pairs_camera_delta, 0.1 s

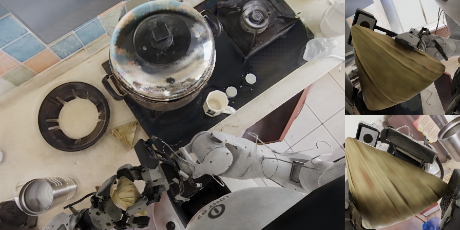R -123 191 563, -91 38 -18, -37 -51 78, 105. L -93 202 550, 80 -49 -34, 58 79 22, 119. Camera 870, 0 -19 -98

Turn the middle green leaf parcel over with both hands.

R: position x=+8 y=-5 z=+0 grip=-10 | L: position x=-4 y=+2 z=+1 rotation rx=-0.3 ry=+0.0 rz=-0.1 grip=+1
